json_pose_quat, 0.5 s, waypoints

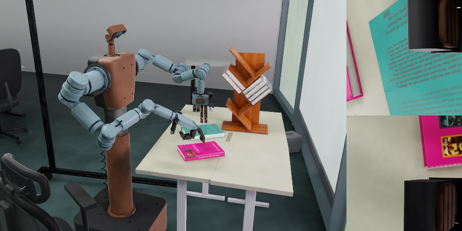R 474 -123 135, -41 -5 -91, -91 -4 42, 142, tips -81 -43 124, -123 -201 95, -99 -215 89, -14 -82 63, 5 -92 54. L 488 330 116, 35 -81 -47, -46 30 -84, 142, tips -81 48 120, -116 206 91, -90 218 87, -12 83 62, 8 92 53. Camera 980 -1679 856, -32 88 -34, 94 34 0
{"right": {"position": [0.474, -0.123, 0.135], "rotation": [0.166, 0.710, -0.671, -0.135], "gripper": 0.142, "thumb": [-0.081, -0.043, 0.124], "index": [-0.123, -0.201, 0.095], "middle": [-0.099, -0.215, 0.089], "ring": [-0.014, -0.082, 0.063], "little": [0.005, -0.092, 0.054]}, "left": {"position": [0.488, 0.330, 0.116], "rotation": [0.025, -0.300, 0.805, -0.512], "gripper": 0.142, "thumb": [-0.081, 0.048, 0.120], "index": [-0.116, 0.206, 0.091], "middle": [-0.090, 0.218, 0.087], "ring": [-0.012, 0.083, 0.062], "little": [0.008, 0.092, 0.053]}}

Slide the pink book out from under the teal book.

{"right": {"position": [0.471, -0.123, 0.137], "rotation": [0.166, 0.711, -0.670, -0.136], "gripper": 0.145, "thumb": [-0.080, -0.044, 0.124]}, "left": {"position": [0.489, 0.334, 0.123], "rotation": [0.026, -0.302, 0.803, -0.513], "gripper": 0.145, "ring": [-0.012, 0.082, 0.061]}}
